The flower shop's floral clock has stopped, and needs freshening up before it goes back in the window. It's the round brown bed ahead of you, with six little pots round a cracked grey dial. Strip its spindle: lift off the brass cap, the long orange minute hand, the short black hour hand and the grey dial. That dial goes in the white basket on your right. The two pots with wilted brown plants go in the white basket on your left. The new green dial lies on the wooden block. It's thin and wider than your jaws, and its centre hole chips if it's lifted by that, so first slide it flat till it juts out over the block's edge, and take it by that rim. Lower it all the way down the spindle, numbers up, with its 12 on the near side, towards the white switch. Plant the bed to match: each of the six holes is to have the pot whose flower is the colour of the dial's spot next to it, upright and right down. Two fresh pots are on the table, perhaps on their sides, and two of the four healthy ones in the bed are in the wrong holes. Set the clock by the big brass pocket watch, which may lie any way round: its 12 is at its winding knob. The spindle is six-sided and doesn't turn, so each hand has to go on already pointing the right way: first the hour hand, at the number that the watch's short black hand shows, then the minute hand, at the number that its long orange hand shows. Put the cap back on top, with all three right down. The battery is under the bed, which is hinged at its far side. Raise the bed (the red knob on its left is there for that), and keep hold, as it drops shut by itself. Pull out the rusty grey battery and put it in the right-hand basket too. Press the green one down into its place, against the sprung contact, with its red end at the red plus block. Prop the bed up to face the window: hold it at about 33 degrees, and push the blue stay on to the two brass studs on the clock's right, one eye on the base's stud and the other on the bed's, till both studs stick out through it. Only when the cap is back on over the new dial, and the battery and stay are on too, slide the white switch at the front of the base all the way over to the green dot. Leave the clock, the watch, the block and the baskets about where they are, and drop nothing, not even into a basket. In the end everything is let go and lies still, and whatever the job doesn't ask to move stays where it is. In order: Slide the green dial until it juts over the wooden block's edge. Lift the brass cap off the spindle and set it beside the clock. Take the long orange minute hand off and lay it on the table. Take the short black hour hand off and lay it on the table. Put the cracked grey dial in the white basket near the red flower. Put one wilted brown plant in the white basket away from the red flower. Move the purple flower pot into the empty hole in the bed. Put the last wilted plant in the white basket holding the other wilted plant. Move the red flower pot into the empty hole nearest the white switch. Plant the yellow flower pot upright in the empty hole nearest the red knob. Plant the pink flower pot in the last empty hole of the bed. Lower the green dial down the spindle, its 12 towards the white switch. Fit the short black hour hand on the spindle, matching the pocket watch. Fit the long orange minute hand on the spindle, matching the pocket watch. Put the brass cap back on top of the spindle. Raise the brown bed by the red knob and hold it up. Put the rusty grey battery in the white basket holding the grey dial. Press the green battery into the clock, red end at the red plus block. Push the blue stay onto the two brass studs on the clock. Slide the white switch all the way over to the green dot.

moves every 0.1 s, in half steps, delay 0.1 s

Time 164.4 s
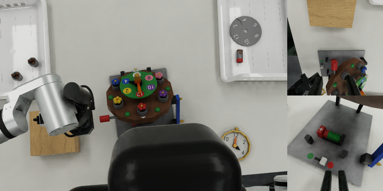C579 R512787266469569565584488553010e588714227 L458741282510599502484500599038e395680249

R491532515500500500490
R484532519
R481526516
R475512508
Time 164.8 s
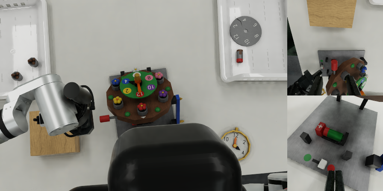C579 R510793268469570565584488553000e585715228 L458741282510599502484500599038e395680249

R474502502
R474498500
R474498498
R478498498
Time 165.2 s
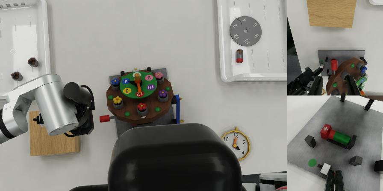C579 R505794268470569565584487553000e580717228 L458741282510599502484500599038e395680249

R486500499
R492500501
R496498502
hold
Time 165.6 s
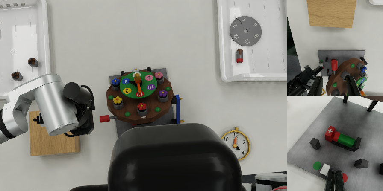C579 R503794268470569565584487553000e579717228 L458741282510599502484500599038e395680249

hold
R514478495500500500514
R531458489500500500506
R553464487500500500515
R565470492498500500512
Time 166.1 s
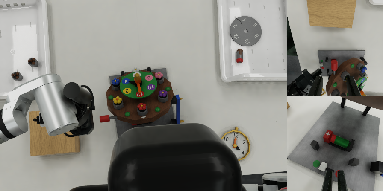C579 R506788267469569565584488553009e584715228 L458741282510599502484500599038e395680249

R571472496498500498526
R570472498500502498519
R564474498500502498512
R556476497
